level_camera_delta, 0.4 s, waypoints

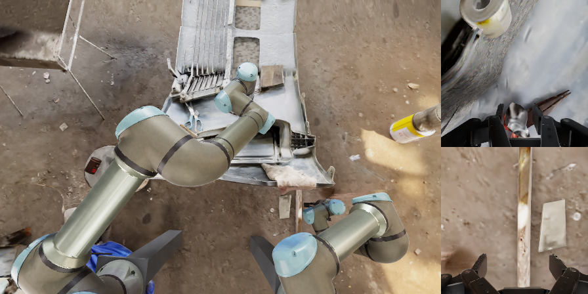R 576 1505 -48, 0 100 -1, -100 0 7, 87. L 104 1078 386, 2 98 -19, -67 15 72, 43. Camera 1715, 0 98 21, 100 0 0

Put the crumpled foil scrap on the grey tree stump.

R500500500500500500501 L502511499500500500499
